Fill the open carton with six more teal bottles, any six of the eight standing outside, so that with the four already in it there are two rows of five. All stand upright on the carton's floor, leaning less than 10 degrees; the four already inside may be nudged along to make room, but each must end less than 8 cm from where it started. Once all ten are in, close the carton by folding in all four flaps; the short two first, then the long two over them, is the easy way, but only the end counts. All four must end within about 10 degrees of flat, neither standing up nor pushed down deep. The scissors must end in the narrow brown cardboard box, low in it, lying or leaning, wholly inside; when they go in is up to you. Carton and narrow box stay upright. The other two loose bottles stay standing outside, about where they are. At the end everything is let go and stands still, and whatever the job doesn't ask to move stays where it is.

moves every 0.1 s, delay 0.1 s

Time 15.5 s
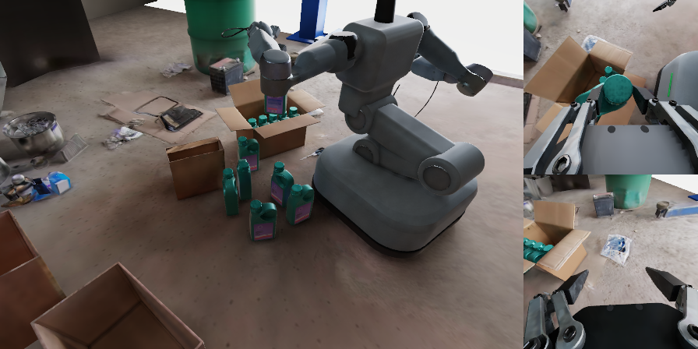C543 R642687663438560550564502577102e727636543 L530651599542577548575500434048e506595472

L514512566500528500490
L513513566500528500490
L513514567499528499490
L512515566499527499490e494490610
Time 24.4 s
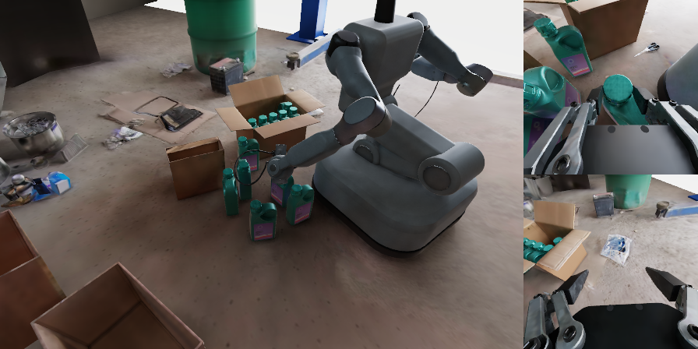C543 R642687663438560550564502577102e727636543 L521724510505565576600500494048e584614437

L500485502
L500471503
L501450512
L501438519
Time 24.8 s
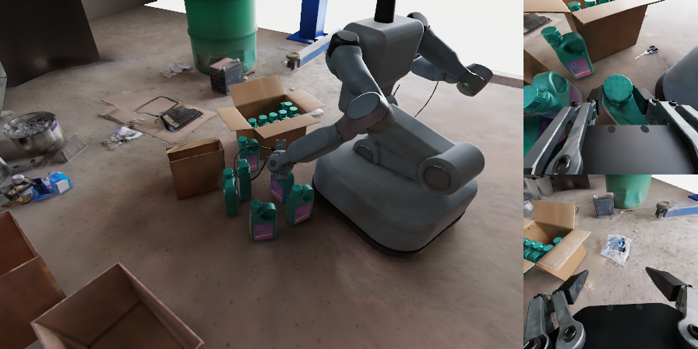C543 R642687663438560550564502577102e727636543 L521714511504565576600499495048e586607436

L501433530501503501490
L502435536501503501490
L502435540501503501490
L503436539500503501490e512490502
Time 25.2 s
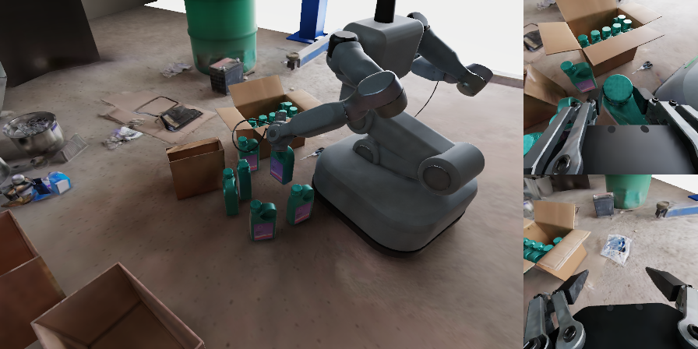C543 R642687663438560550564502577102e727636543 L520688524505564576600500494048e590595436

L503437540500504501490e511501502
L500436543501503501490
L500443549501504501490
L502451554500505502490e474514496
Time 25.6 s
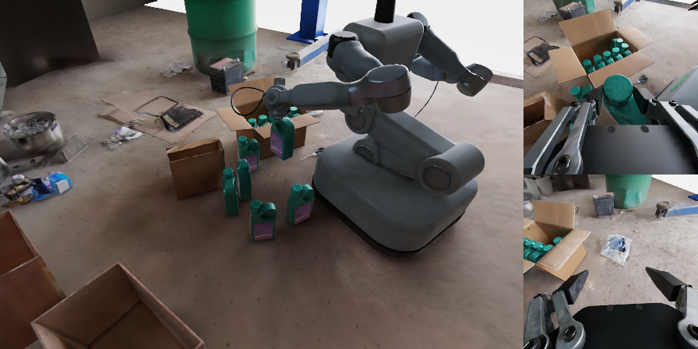C543 R642687663438560550564502577102e727636543 L520663541507564576600499491048e588594436

L502464562500504502490e456524495
L501471570502504502490
L503486572501505501490
L503497573501505501490
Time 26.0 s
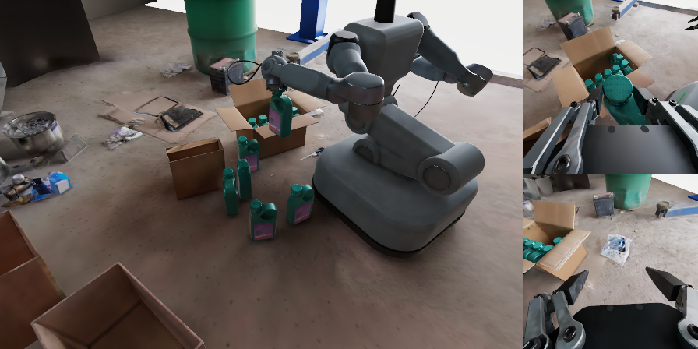C543 R642687663438560550564502577102e727636543 L518653567509565575599500488048e565600437

L505503573501506500490
L506505571500505499490e403493538
L502507570500504499490e408486549
L502510568499504500490
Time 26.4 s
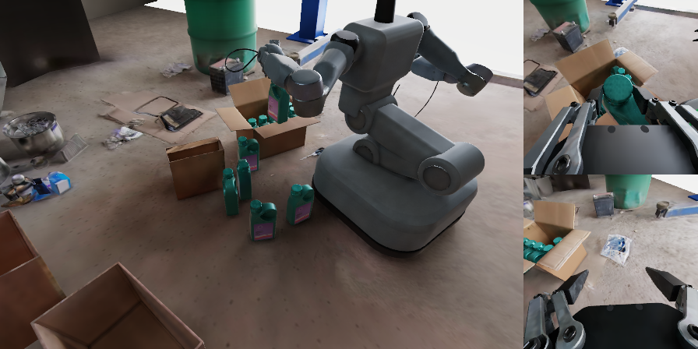C543 R642687663438560550564502577102e727636543 L519654598513564576598500482048e528600451

L500510569499504500490
L499508569500504500490
L497508570500503500490
L497508570499502500490
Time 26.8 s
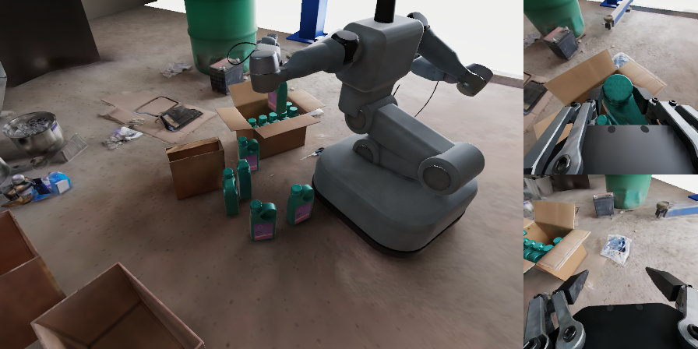C543 R642687663438560550564502577102e727636543 L519656627517564575597500477048e500595479

L497509568499502500490
L496509566500503500490
L495507551
L495505537
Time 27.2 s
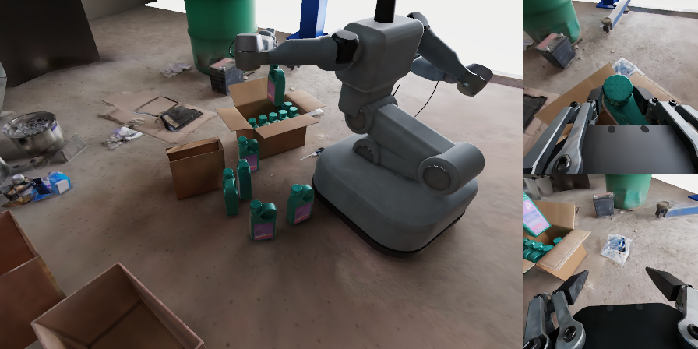C543 R642687663438560550564502577102e727636543 L518659652520564574596501473048e489592505

L497503518e498492521
L499501506e499493508
hold
hold
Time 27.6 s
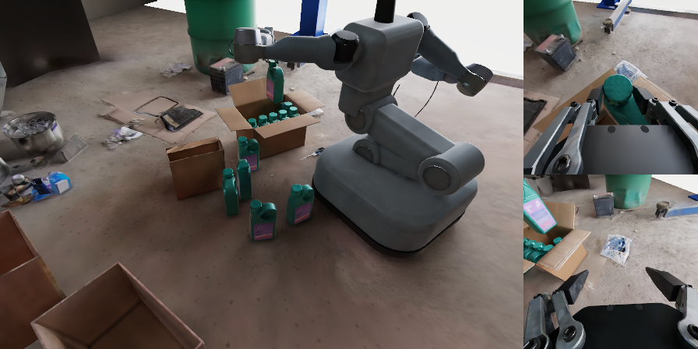C543 R642687663438560550564502577102e727636543 L518660657520564574597500474048e488590513

hold
L501514500
L500526500
L501540497
L501543497
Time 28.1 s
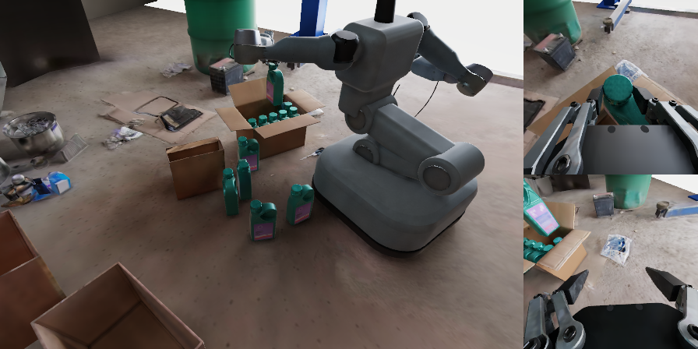C543 R642687663438560550564502577102e727636543 L517668657520564575597501474048e488593515

L502552498
L503559499
L504565498
L504566498e501514530
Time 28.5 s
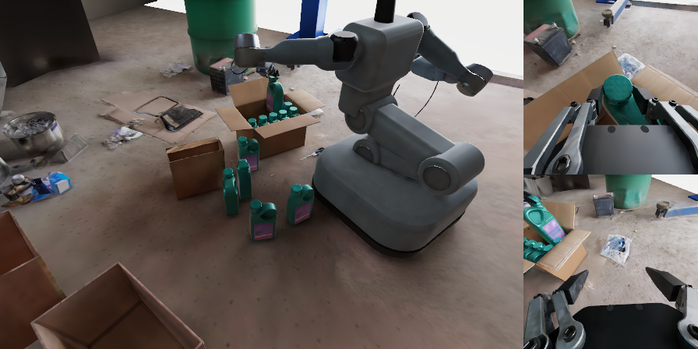C543 R642687663438560550564502577102e727636543 L519689658520563575596501474048e488599522

L503566498e502513534
L502566498
L500556497
L500545497
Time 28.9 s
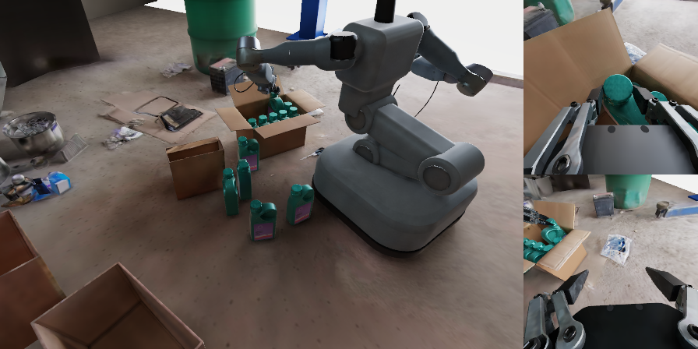C543 R642687663438560550564502577102e727636543 L520713658520564574596500474048e489605534

L499531499e504502525
L500525498e504496526
L499514498
L498506498
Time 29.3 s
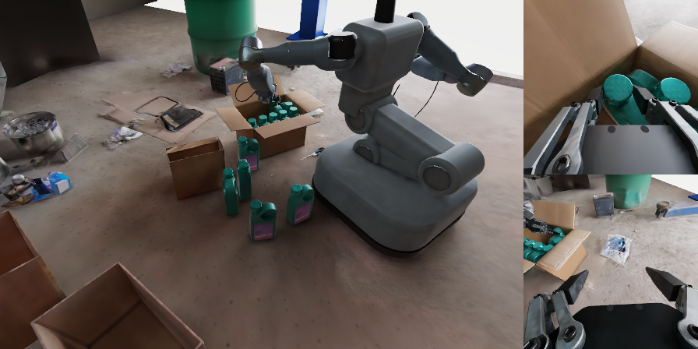C543 R642687663438560550564502577102e727636543 L520722658520564574596500474048e490607541

hold
hold
hold
L500500500499501500514
L500500500499501500510
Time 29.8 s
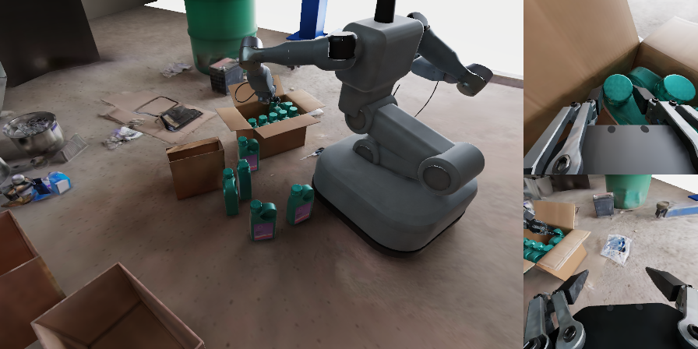C543 R642687663438560550564502577102e727636543 L520723657520565573596500473048e490607541

L500499501500500500508
hold
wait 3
L500486497
L499471494
